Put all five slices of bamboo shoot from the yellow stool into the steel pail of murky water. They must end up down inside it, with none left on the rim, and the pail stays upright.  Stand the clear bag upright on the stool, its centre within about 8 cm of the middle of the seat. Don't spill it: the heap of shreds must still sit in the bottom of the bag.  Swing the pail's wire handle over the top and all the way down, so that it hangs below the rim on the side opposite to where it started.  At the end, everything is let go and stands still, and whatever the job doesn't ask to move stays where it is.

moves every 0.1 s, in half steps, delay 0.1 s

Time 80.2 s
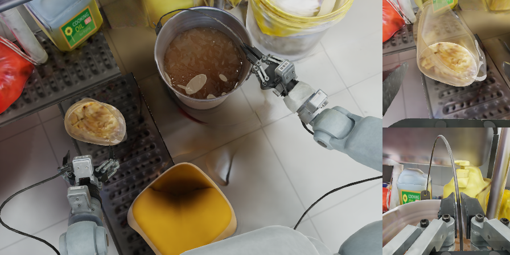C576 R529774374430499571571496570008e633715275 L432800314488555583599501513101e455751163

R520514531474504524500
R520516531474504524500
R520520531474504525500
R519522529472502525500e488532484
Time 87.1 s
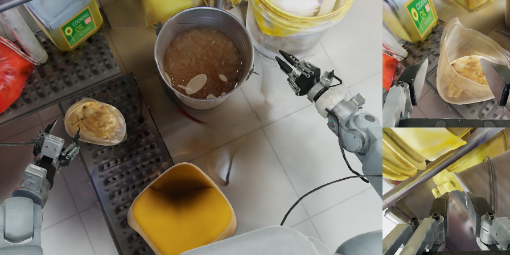C576 R556797377436513576468585458021e626738246 L417802329518551584592520468061e418745178

L489502509501508504500
L493504504
L496502501
hold
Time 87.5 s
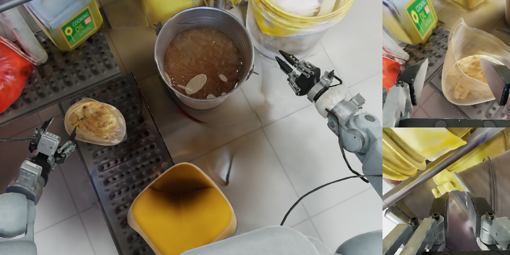C576 R556797377436513576468585458021e626738246 L415802331520551583591523464061e415745181

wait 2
L505516525
L512530550
L515528548501498498500
L509526538
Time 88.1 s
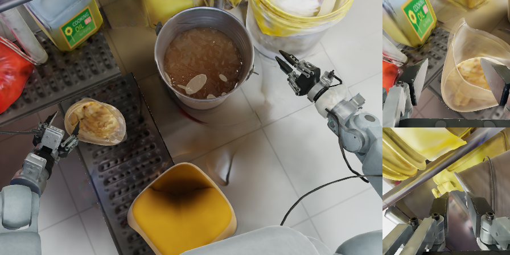C576 R556797377436513576468585458021e626738246 L416805335520552583590523464061e416747185

L506524535
L507520531
L504512522
L505510518
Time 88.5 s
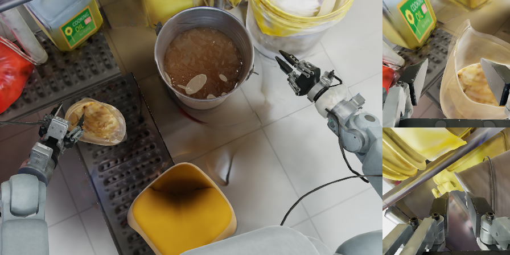C576 R556797377436513576468585458021e626738246 L418810343520552583591523464061e418750193

L505510518
L506510516
L504508516
L504508516
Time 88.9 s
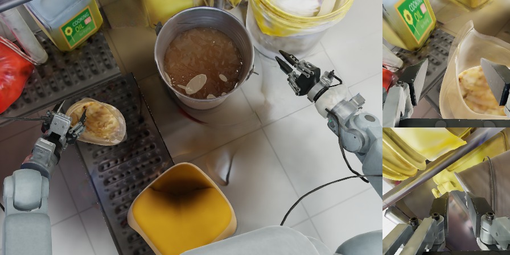C576 R556797377436513576468585458021e626738246 L418812346520552583591523464061e419751196

L504506514
L503506511
L502504507500498500460
L503502505500498500460
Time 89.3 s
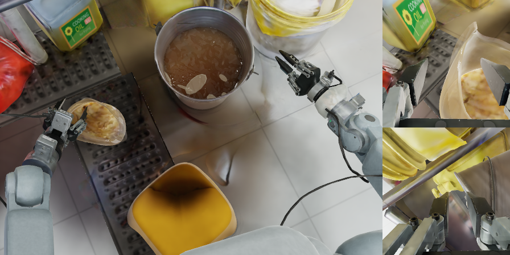C576 R556797377436513576468585458021e626738246 L419813348520552583591523464061e419752198

L503500503500500500460
L503498503500500500469
L501498502500500500481
L501498502501500498484
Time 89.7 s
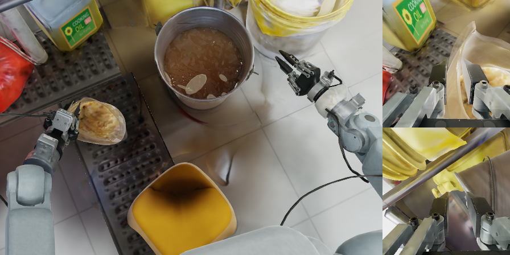C576 R556797377436513576468585458021e626738246 L419813348519552583591523465017e420752198

L502498501501500498484
L502498501500500500484
hold
hold
hold
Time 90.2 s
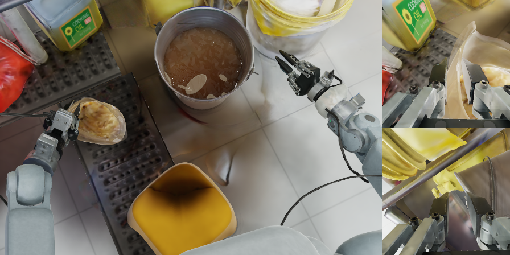C576 R556797377436513576468585458021e626738246 L419813348519552583591523465017e420752198

hold
L506472495500502500490
L511444491500506500490
L514404488504510501490
L514382488504510501490
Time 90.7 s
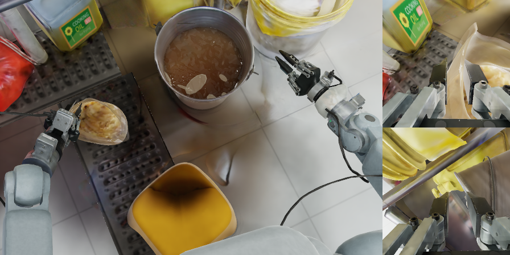C576 R556797377436513576468585458021e626738246 L421810346521553582590521463016e418751197

L521376485504512501490
L523374486504512501490
L528380477504512501490
L533382472504514501490
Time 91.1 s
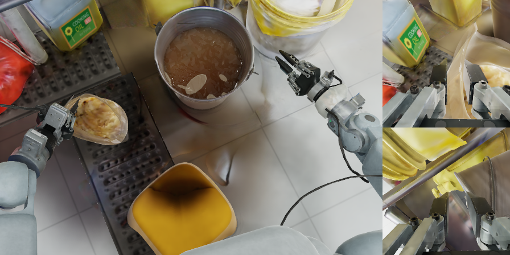C576 R556797377436513576468585458021e626738246 L425788343528553580587521456016e411746192

L547394462504518501490
L553400455504518501490
L554428454502516501490
L551446457501516502490
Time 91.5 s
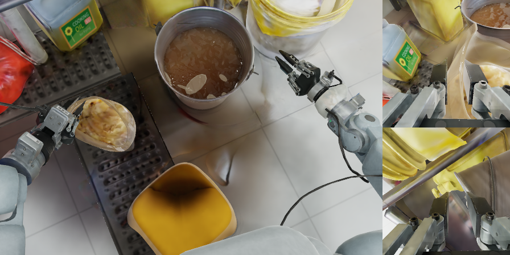C576 R556797377436513576468585458021e626738246 L435766334538552577581521446016e405739186

L535468469501512502490
L535474467502510501490
L544476459502512501490e483468472
L552476453502516501490e479464473
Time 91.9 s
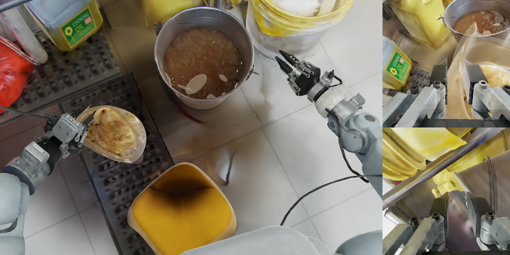C576 R556797377436513576468585458021e626738246 L444760326544552573576522439016e403735182

L549484454501514502490
L552490451500514500490
L554490452500514500490
L552492453502514501490
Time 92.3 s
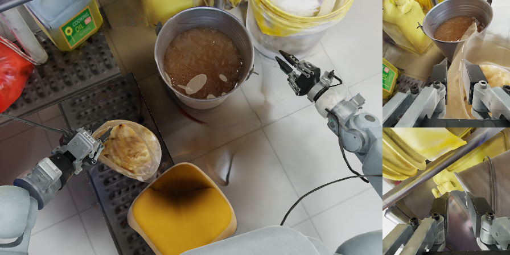C576 R556797377436513576468585458021e626738246 L454758316551552568570522432016e402730176

L554494452502514501490
L552498451500514500490e492474477
L554496452500516500490e491472481
L554498452502514501490
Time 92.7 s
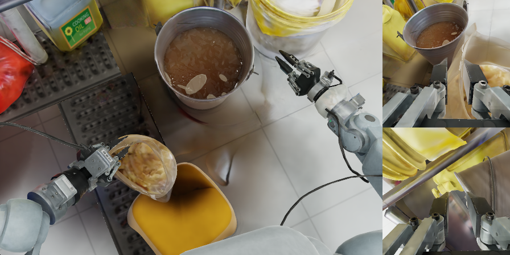C576 R556797377436513576468585458021e626738246 L464757308557552564564522426016e401727171

L555498450500514500490
L555496450500514500490
L554496452502514501490
L554498452500514500490
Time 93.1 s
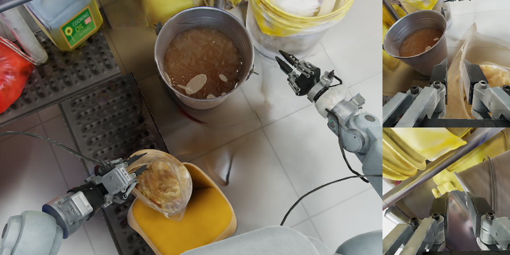C576 R556797377436513576468585458021e626738246 L476757297563552558555522420016e401723167

L555500450500516500490
L554502452500516500490
L535502469500510500490
L526512476500508500490
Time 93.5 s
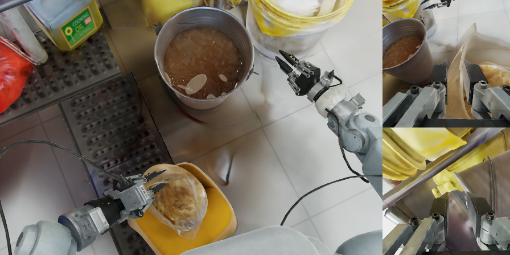C576 R556797377436513576468585458021e626738246 L486757288568552551547522415016e401721165

L523524478500508500490
L526526476498508499490
L515518486
L506516493500504500490
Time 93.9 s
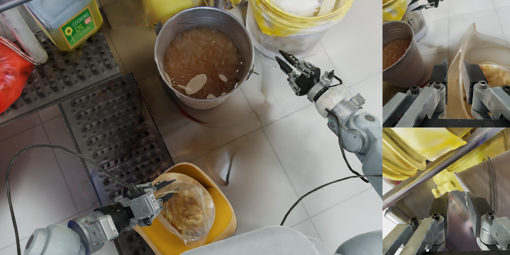C576 R556797377436513576468585458021e626738246 L491761284571552548543522412015e401720164

L502518499
L502520499500502500490
L502514499
L500514500501502498490
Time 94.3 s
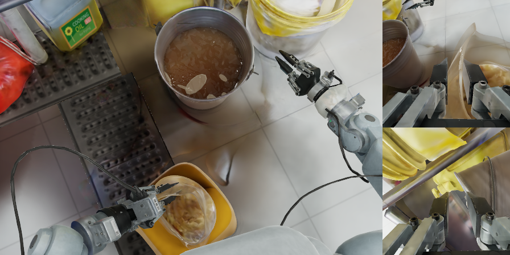C576 R556797377436513576468585458021e626738246 L491765283572552546541522411015e401721165

L500514500
L502516501500502500490
L502508501
L498506499
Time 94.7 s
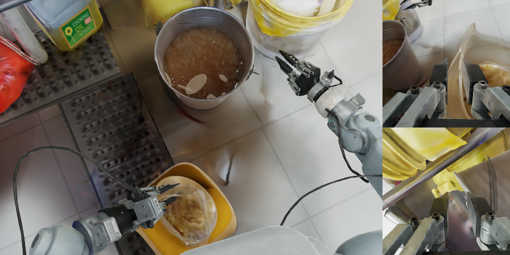C576 R556797377436513576468585458021e626738246 L492767283573551546540522411015e402722165

L498506499
L498506499
L498506499
L498506499
L498506499
L498506499
L498506499
L498506499499500502540
L499506498499500502540
L496502499500500500539
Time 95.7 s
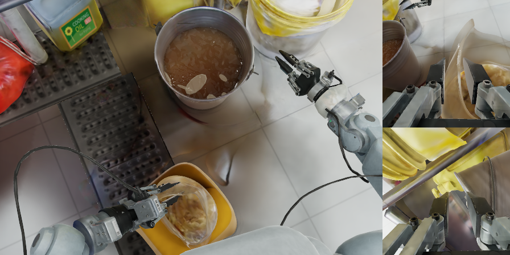C576 R556797377436513576468585458021e626738246 L492768283573552545539523411031e402722165

L498500499500500500519
L498500499500500500507
hold
hold
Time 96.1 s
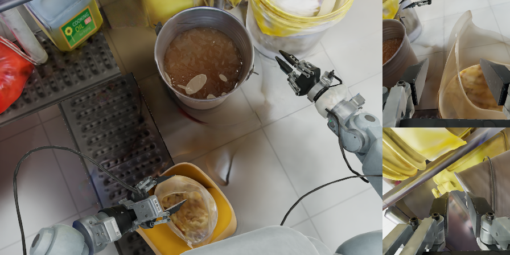C576 R556797377436513576468585458021e626738246 L492768283573552545540522411059e402721165

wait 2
L486488492
L472478483
L458464473
L450454466
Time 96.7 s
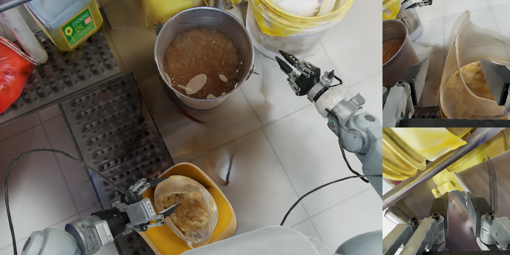C576 R556797377436513576468585458021e626738246 L488765280573551545540522411060e401716161

L446442465
L443436466
L453442475
L462456482
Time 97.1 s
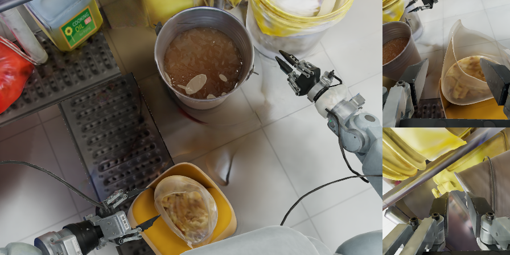C576 R556797377436513576468585458021e626738246 L477753273573551544539522411060e404706151

L482476490
L494492498
hold
hold
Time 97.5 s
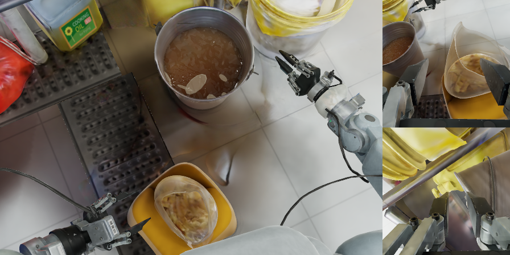C576 R556797377436513576468585458021e626738246 L473749271573552545539522411060e407705147

hold
hold
hold
hold
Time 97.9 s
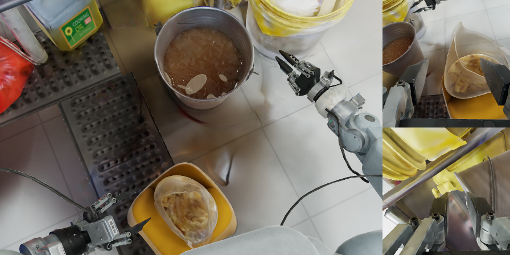C576 R556797377436513576468585458021e626738246 L474749271573552545540522411060e408706147

hold
hold
hold
hold
